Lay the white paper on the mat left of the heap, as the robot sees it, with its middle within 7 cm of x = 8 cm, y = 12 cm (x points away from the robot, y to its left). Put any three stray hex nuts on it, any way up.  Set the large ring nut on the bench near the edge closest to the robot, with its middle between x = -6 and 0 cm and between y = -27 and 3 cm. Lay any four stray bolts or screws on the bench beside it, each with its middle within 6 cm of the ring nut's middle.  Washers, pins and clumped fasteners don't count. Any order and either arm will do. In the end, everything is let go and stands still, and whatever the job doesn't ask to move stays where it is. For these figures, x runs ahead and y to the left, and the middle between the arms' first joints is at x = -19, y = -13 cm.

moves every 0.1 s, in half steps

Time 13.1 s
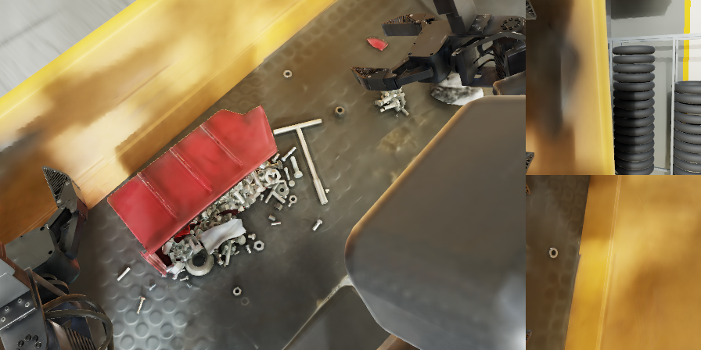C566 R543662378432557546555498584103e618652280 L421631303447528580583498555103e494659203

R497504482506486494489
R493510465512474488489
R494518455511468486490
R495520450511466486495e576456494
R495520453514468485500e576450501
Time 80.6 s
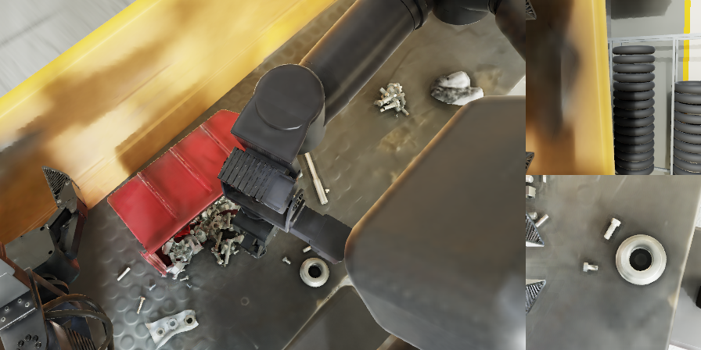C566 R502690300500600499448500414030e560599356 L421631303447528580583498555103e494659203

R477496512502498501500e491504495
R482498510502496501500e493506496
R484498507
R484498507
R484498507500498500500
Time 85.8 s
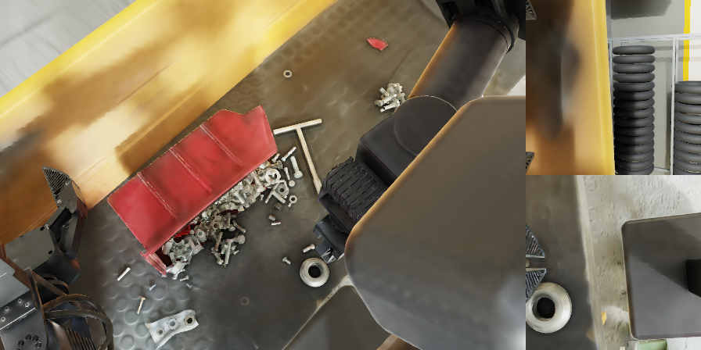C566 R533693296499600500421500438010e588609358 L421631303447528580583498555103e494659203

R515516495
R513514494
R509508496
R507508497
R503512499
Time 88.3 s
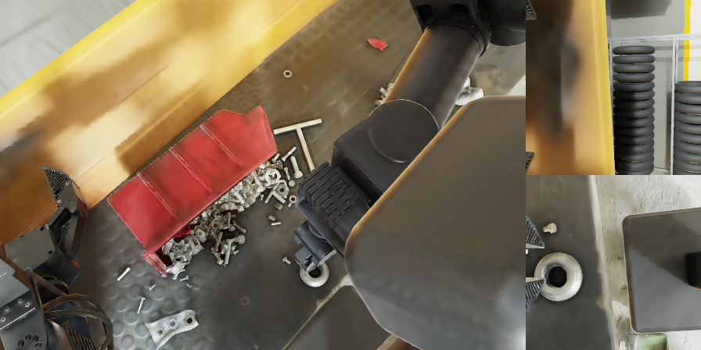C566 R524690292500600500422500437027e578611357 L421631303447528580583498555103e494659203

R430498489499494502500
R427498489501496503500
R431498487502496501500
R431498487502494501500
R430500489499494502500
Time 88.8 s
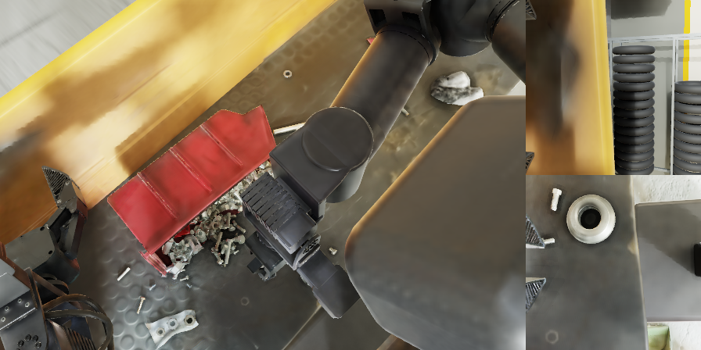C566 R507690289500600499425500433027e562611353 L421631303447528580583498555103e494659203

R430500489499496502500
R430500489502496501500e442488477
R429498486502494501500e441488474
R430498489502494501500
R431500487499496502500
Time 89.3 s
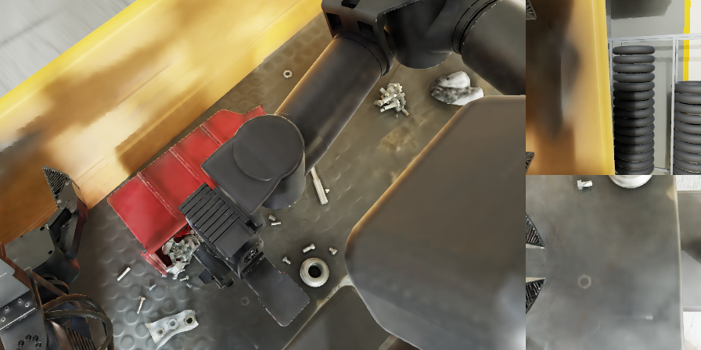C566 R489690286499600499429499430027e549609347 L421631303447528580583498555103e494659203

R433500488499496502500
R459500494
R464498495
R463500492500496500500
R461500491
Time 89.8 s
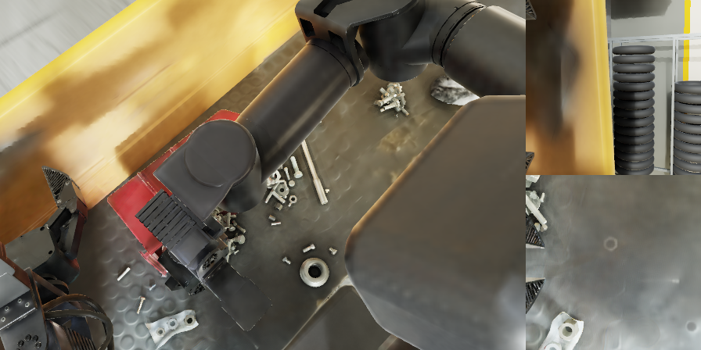C566 R478690284499600499431499428027e541609341 L421631303447528580583498555103e494659203

R473500495e485510482
R479500497e490512485
R482502494
R484500495500498500500
R486500496
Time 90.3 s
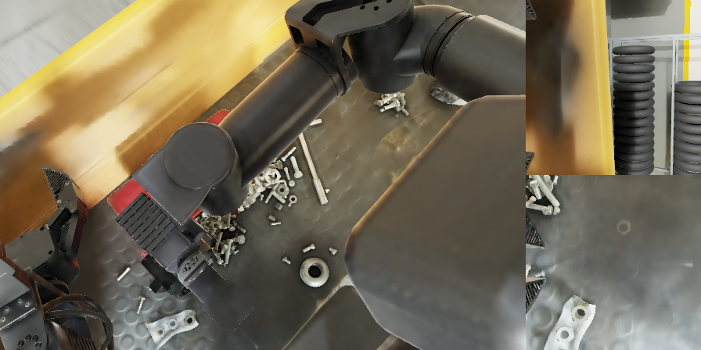C566 R473690283499600499431499427027e538610338 L421631303447528580583498555103e494659203

R486500496
R486500496
R486500496
R490500497500498500500
R495500497
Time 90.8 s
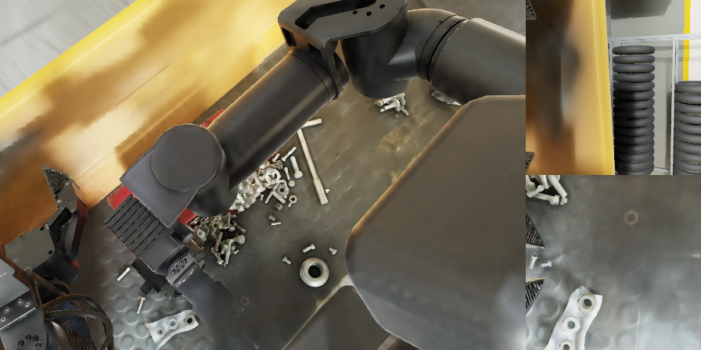C566 R470690282499600499432499427027e536609336 L421631303447528580583498555103e494659203

hold
hold
hold
R506512494499494502489
R511524490499490502489
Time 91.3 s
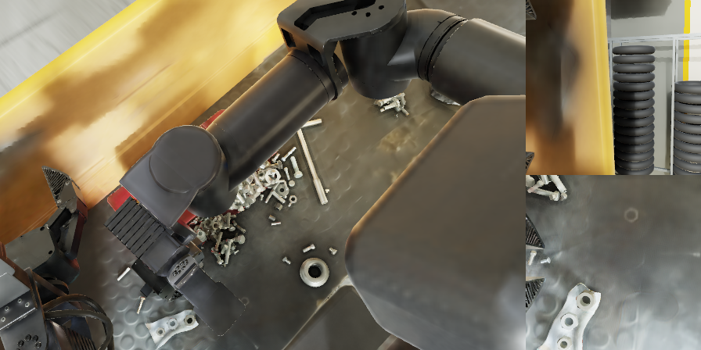C566 R470691281498600498434497425022e536610336 L421631303447528580583498555103e494659203

R514534492500490500492
R510536494500492500500
R507530497e506526490
R505524499e506528490
R504516498501500498483
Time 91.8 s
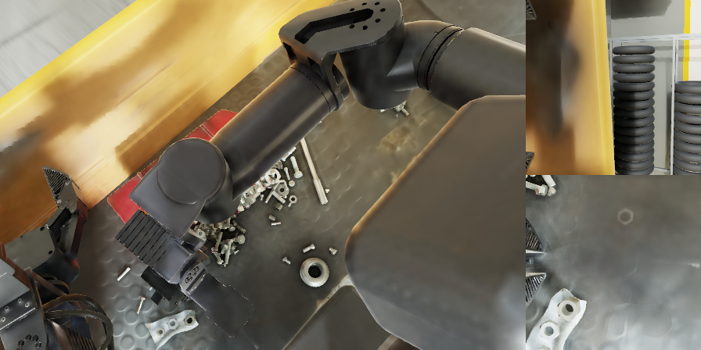C566 R472696281498600499438498422016e536613334 L421631303447528580583498555103e494659203

R504514500501500498482
R505510499498500499487
R500500500500500500504
R500500500500500500506
R498500499499500502506
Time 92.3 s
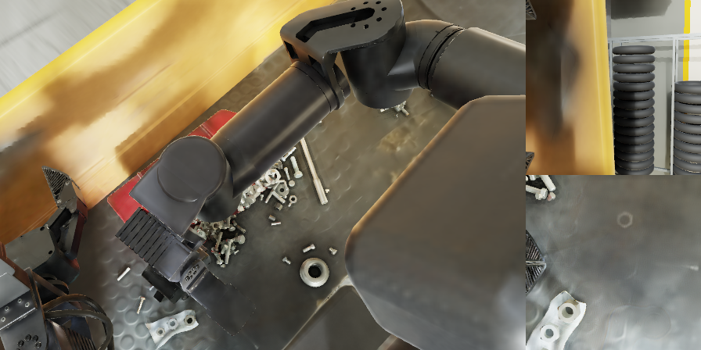C566 R472696281498600498438498422001e537613335 L421631303447528580583498555103e494659203

R500502500500500500505
R502500501500500500505
hold
hold
R504500498501500498514
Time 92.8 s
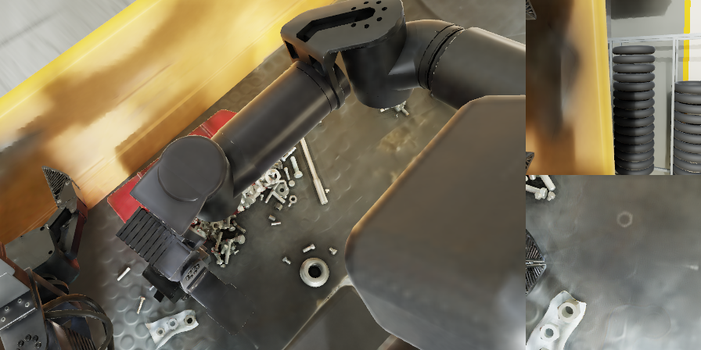C566 R472696281498600498438498422003e537613335 L421631303447528580583498555103e494659203

R506500494501500498514
R504504493500500500511
R505510496
R503512499
R503512499
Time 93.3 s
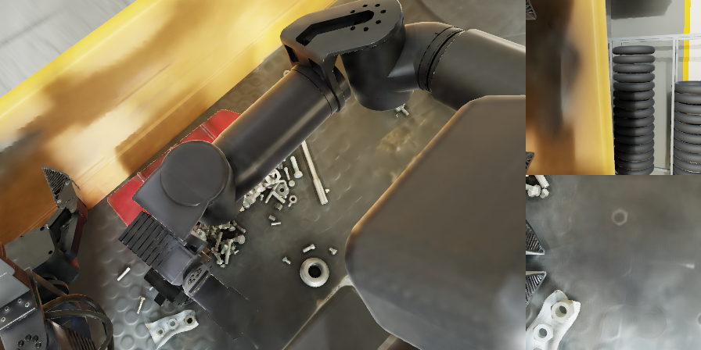C566 R473697280498600498437498422015e537614334 L421631303447528580583498555103e494659203

R502510501e504518493
R502506501e504518493
R503506499
R500500500
hold
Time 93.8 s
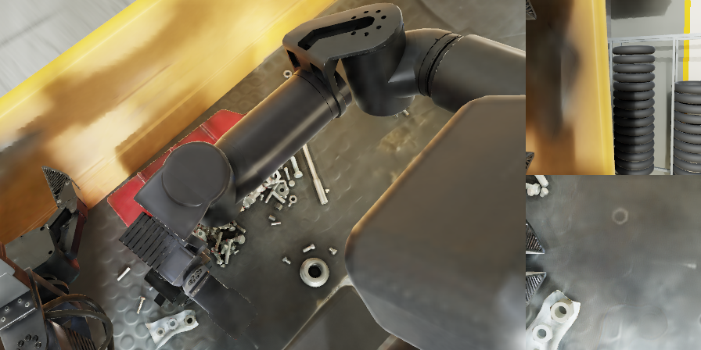C566 R473698280498600499438498422016e538616334 L421631303447528580583498555103e494659203

hold
hold
R500500500500500500484
R500500500500500500484
R500500500500500500490
hold
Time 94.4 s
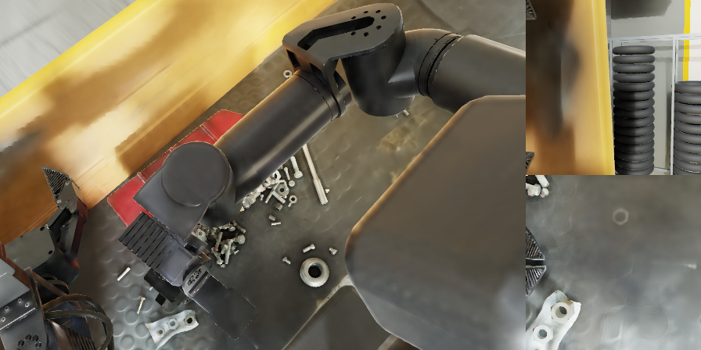C566 R473698280498600499438498422005e538616334 L421631303447528580583498555103e494659203

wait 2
R500488500
R500476500
R498458499
R499448502
R496466502
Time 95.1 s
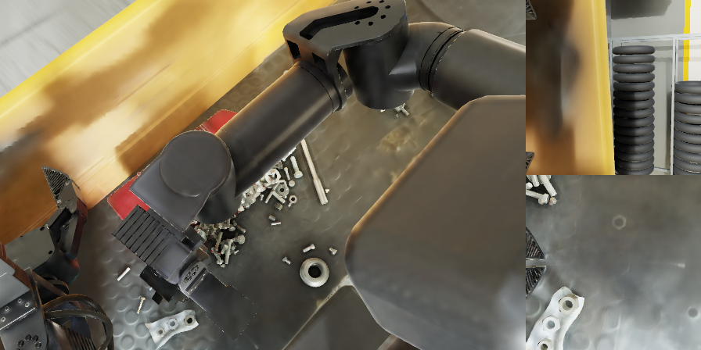C566 R473690280499600499438498422005e538614335 L421631303447528580583498555103e494659203

R496488502
hold
hold
R522498502500506500496
R546498502500512500496
R564500498500514500496
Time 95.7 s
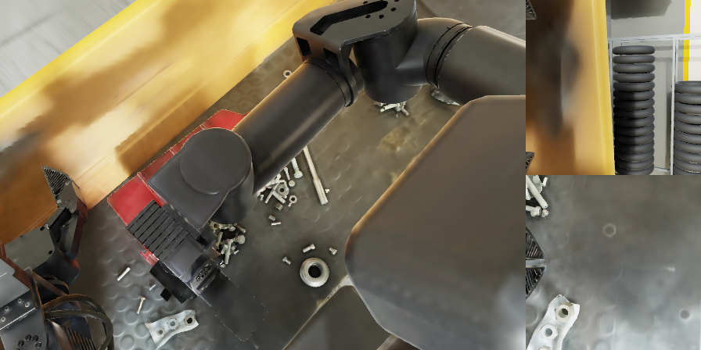C566 R478689280498600499433498426005e542615338 L421631303447528580583498555103e494659203

R570502495500514500496
R575502496499516497496
R575502496499516497496e539500528
R574502497500516500496e536494529
R574500500501514498496
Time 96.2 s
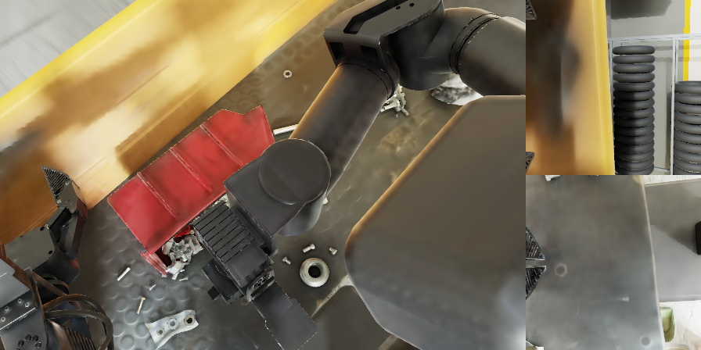C566 R496689280499600499422498437005e552617345 L421631303447528580583498555103e494659203

R573502499501516498496
R572504496500516500496
R573508495499514497496e529498517
R563510496499512497496e517488515
R547508500501508498496
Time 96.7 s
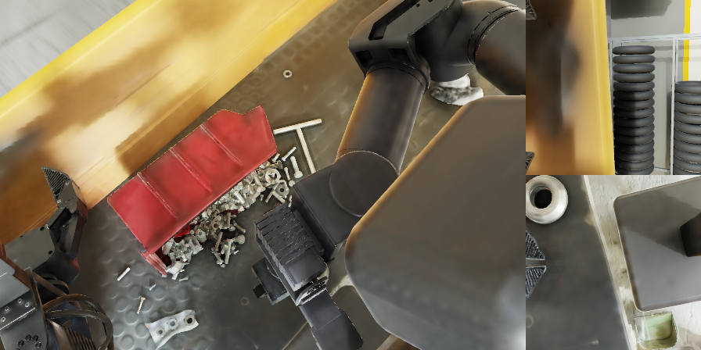C566 R512690279499600500414499449005e559618348 L421631303447528580583498555103e494659203

R532514501
R521520501500504500496
R516520500e498492503
R514516499e492486505
R511510502
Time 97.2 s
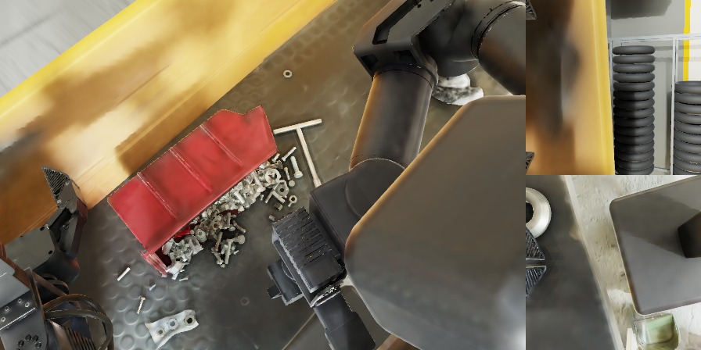C566 R516695279499600500413499451005e561617349 L421631303447528580583498555103e494659203

R507506500
R503508499
R500510500
R500514500
R500512500e491494499
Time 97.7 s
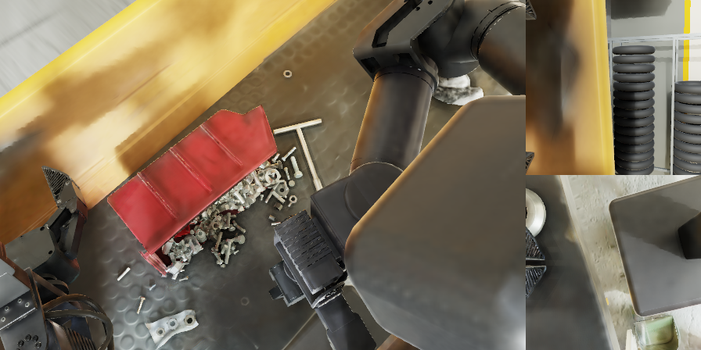C566 R517697279499600499413499451005e561618349 L421631303447528580583498555103e494659203

R500506500500500500514e491492499
R501500503502500501512
R500500500500500500510
hold
hold
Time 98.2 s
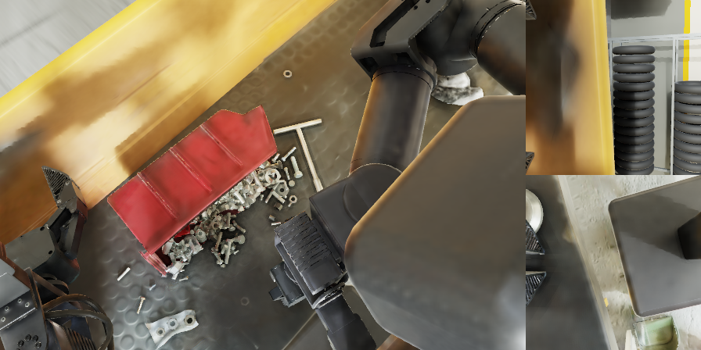C566 R517697279500600500413499451016e560617349 L421631303447528580583498555103e494659203

hold
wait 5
R500486500
R500470500
R501454503500500500540
R502446508500500500540
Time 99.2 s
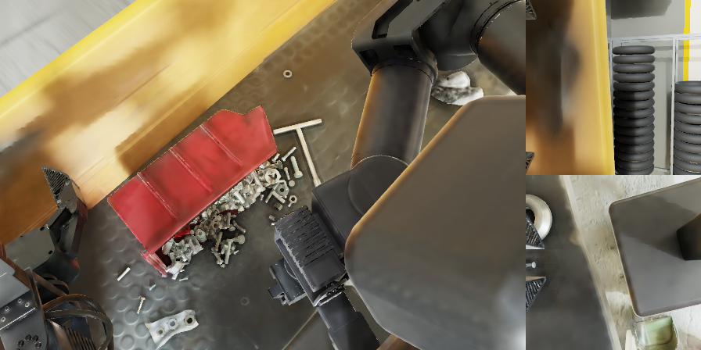C566 R517691280500600500413500451034e560614351 L421631303447528580583498555103e494659203

R506448522502500501540
R508452533501500503527e520452528
R513458545500500500515e536446533
R511462553502500501507
R511468556
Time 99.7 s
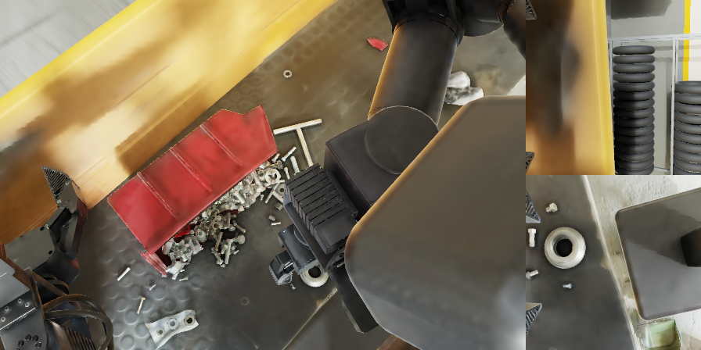C566 R520681289500600500413500451069e567604357 L421631303447528580583498555103e494659203

R515472553
R507484535
R506486529
R510486529
R509484531e535470512
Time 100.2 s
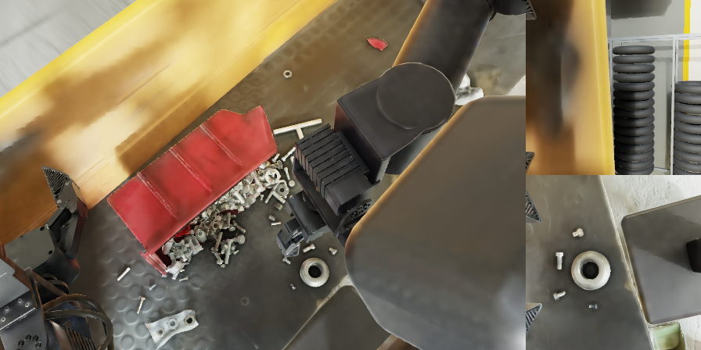C566 R522676298500600500413500451069e578599361 L421631303447528580583498555103e494659203

R508488521e524474507
R507490520
R507494516
R505494515
R505494512
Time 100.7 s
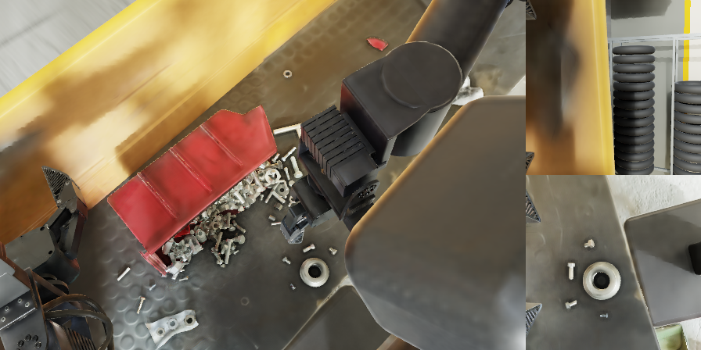C566 R524674302500600500413500451069e583595362 L421631303447528580583498555103e494659203

R505494512
R505494512
R505494512
R502496508
R501498505
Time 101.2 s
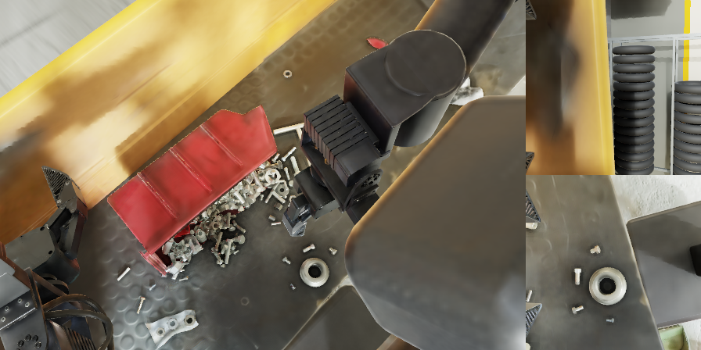C566 R524673304500600500413500451069e586594362 L421631303447528580583498555103e494659203

hold
hold
hold
hold
hold
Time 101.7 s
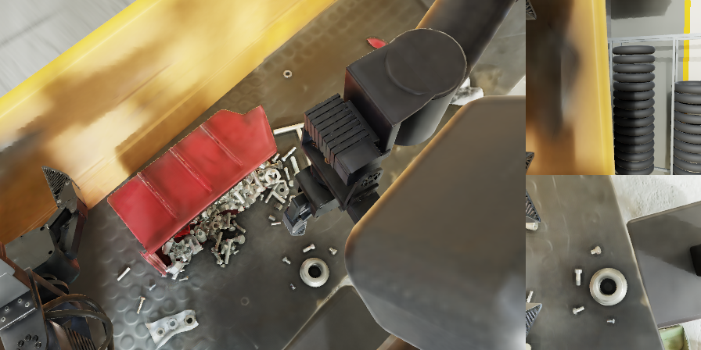C566 R524673304500600500413500451069e586594362 L421631303447528580583498555103e494659203

hold
hold
hold
hold
hold
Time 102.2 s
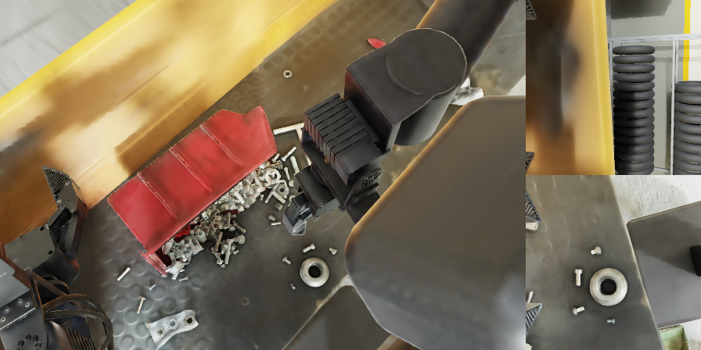C566 R524673305500600500413500451069e586594362 L421631303447528580583498555103e494659203

hold
hold
hold
hold
hold
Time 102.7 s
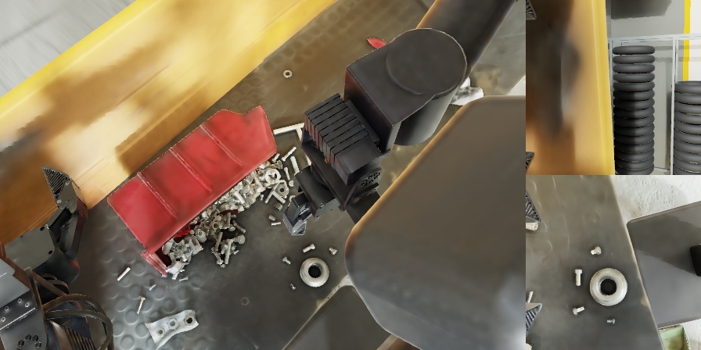C566 R524673305500600500413500451069e586594362 L421631303447528580583498555103e494659203

done
